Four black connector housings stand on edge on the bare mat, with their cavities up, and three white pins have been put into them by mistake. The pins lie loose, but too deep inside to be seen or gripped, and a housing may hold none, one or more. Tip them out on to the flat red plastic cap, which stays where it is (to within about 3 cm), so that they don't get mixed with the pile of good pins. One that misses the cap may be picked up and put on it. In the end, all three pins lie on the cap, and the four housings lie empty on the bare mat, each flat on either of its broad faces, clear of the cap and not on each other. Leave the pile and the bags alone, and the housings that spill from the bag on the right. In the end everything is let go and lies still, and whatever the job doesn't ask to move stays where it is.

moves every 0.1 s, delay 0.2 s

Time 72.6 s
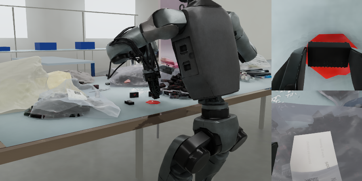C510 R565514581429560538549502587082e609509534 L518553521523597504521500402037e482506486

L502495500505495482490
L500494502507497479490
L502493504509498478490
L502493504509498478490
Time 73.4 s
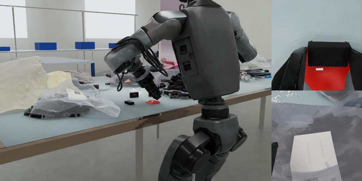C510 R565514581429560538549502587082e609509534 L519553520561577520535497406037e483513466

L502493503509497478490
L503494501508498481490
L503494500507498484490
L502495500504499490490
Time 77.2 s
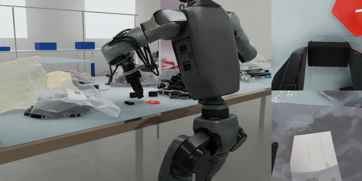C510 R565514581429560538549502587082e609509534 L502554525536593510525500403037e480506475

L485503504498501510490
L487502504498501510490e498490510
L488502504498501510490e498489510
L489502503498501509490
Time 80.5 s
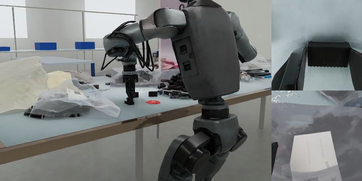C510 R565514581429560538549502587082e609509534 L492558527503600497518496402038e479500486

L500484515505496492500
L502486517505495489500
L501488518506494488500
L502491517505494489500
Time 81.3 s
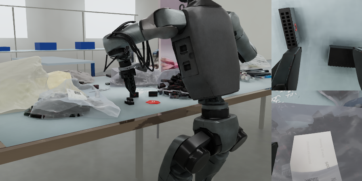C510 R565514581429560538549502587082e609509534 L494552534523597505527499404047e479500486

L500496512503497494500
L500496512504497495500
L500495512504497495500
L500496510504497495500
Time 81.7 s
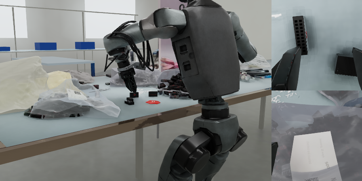C510 R565514581429560538549502587082e609509534 L495552536531595508531498405047e480500487

L500496510503497495500
L499496510503497495500
L500496510503497496500
L499496508503498497500
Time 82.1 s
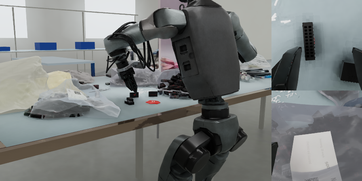C510 R565514581429560538549502587082e609509534 L496552539538592512534498406047e480501487

L500497508503497496500
L500497509504496494500
L500496510504496493500
L500495510504496492500
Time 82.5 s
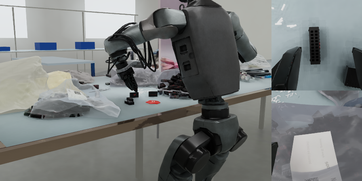C510 R565514581429560538549502587082e609509534 L496552540542589515536498407047e481501488

L500496510504496492500
L499497507503497495500
L499496507503498497500
L499496506502498497500
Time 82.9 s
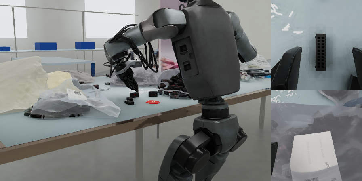C510 R565514581429560538549502587082e609509534 L497551542549585519540498408047e481503488

L499497505502499498500
L499497504
L498497503
L498497503
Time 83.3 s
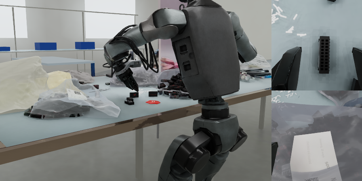C510 R565514581429560538549502587082e609509534 L497551543552582522541498409047e482504488

L498498503
L499498503
L499497503
L499497503
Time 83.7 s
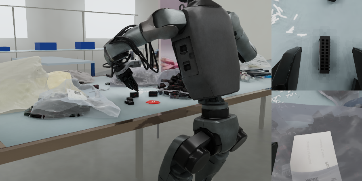C510 R565514581429560538549502587082e609509534 L497551543552582522541498409047e482504488

L499497503
L499497503
L499498502
L499497503
L499497503
L498497503
L498497503
L497503502501500501495
L496509502501500501495
L496510502501500501492
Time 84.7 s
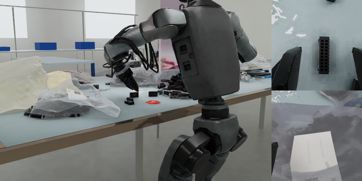C510 R565514581429560538549502587082e609509534 L497551543553582522541498409047e482504488

L496509502500500501492
L496508502500500502492
L496505502500500502492
L496502501500500502492
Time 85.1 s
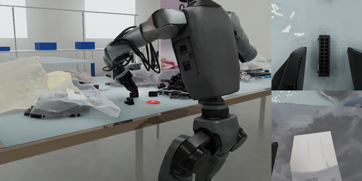C510 R565514581429560538549502587082e609509534 L498554543554581522541497409037e483505489

L497500502501500502492
L498500502501500502492
L498500502501500502492
L497499502500500502492
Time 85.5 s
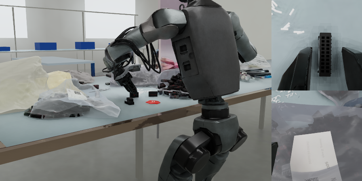C510 R565514581429560538549502587082e609509534 L497556543554581522541497409026e483506489

L496499502500500502492
L496499502500500502492
L497499502500500502493
L497499502500501502494
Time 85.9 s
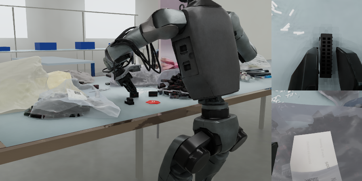C510 R565514581429560538549502587082e609509534 L497556543554581522541497409016e483506489

L497499502501501502495
L498499502501501502495
L500495501500500502495
L501491499500500502495
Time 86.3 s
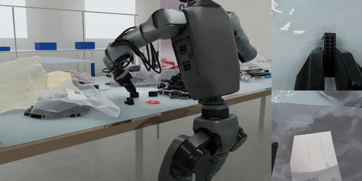C510 R565514581429560538549502587082e609509534 L497556543554581522541497409010e483506489

L504490496495495498506
L508490494491490493500
L511491494488486489500
L510492493487485488500
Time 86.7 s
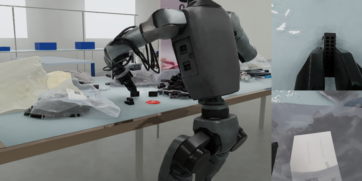C510 R565514581429560538549502587082e609509534 L498554542553582521542496409010e482505488

L510494493487486489500
L508495493488487490500
L506496495491489492500
L505497496492490493500
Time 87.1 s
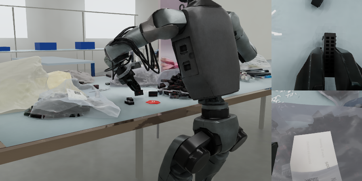C510 R565514581429560538549502587082e609509534 L502552538562577518555474421010e482505487

L504498497493491493500
L504498497493491494500
L503498499495493495500
L503498499495493496500
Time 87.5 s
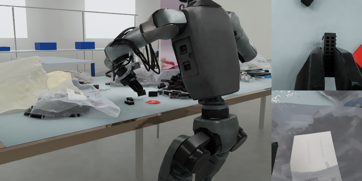C510 R565514581429560538549502587082e609509534 L505552536567572517560460431010e482506486

L503499499495493496500
L503499499494493495500
L503499499495493495500
L502499500496494496500
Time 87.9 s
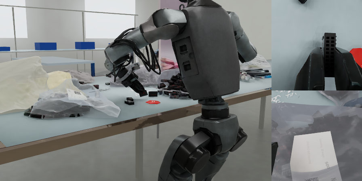C510 R565514581429560538549502587082e609509534 L507552534570569517563452439010e482507485

L502499500495494496500
L502499500495494496500
L502500500494492495500
L501501500494492495500
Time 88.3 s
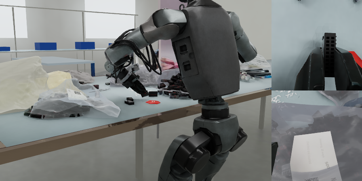C510 R565514581429560538549502587082e609509534 L508552533573566518564444447010e482508485

L501501500494492494500
L501502500494493495500
L501503501494492495500
L500503501494493496500
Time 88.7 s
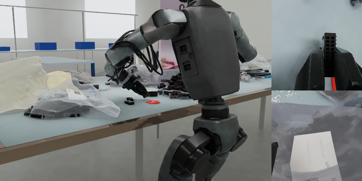C510 R565514581429560538549502587082e609509534 L509553532576563519564436457010e483509485

L499501501496496497500
L499500502
L499499502
L500499502
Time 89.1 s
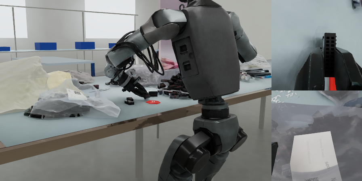C510 R565514581429560538549502587082e609509534 L509554532577560520563431465010e484510485

L499499502
L499498502
L499498502
L499498502
L499499502
L499498502
L499499502
L499499502
L499499502
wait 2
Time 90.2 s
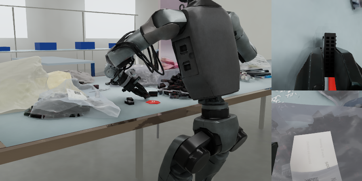C510 R565514581429560538549502587082e609509534 L509554532577560520563430466010e484509485

L499494501503505503540
L499488501504510506540
L499486500505513507532
L499493499506515509513
L499500498506517510500
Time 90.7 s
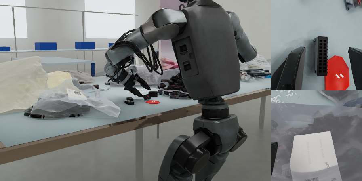C510 R565514581429560538549502587082e609509534 L510551533577561517562433459045e483508486

L499503499507519511500
L498504500508520511500
L499504500508520511500
L498504500508520511500
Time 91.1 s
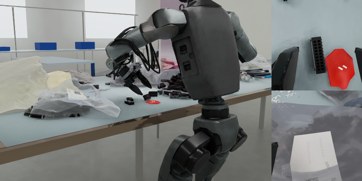C510 R565514581429560538549502587082e609509534 L510550532574567509559442445052e482505488

L498504500508521511500
L498504501508521512500
L498504501508521512500
L498503501508520511500
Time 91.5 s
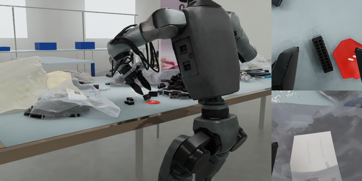C510 R565514581429560538549502587082e609509534 L509551532565576497548456425052e483503490

L498503501508520511500
L498503501508520511500e499489507
L498503501508521512500e499488507
L498504501508520511500
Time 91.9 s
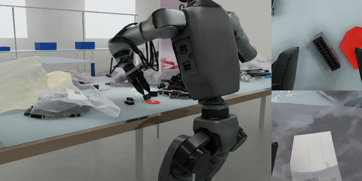C510 R565514581429560538549502587082e609509534 L509552532554583490533468411052e483502492

L499505500508520510500
L497504502509520511500
L497502502509520511500
L497502503509520511500
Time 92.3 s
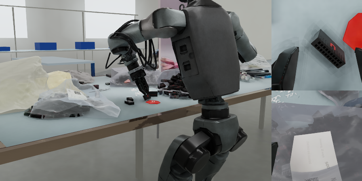C510 R565514581429560538549502587082e609509534 L509553532543589487517477404052e483499494

L497502503509520511500
L496502503509520512500
L497503503509520512500e500490505
L497504503509520512500e501491505
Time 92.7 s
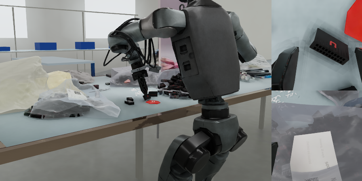C510 R565514581429560538549502587082e609509534 L508554532527595486492488401052e483497495

L497506502508519510500
L498506502507517509500
L497504504506514508500
L498503504507514508500
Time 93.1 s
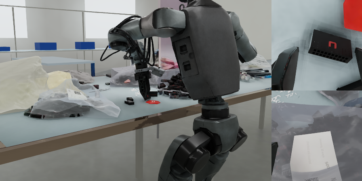C510 R565514581429560538549502587082e609509534 L508556532515598490473494404052e483495496

L497504504507514508500
L498504504507514508500
L497502504505509505500
L498500504503504503500
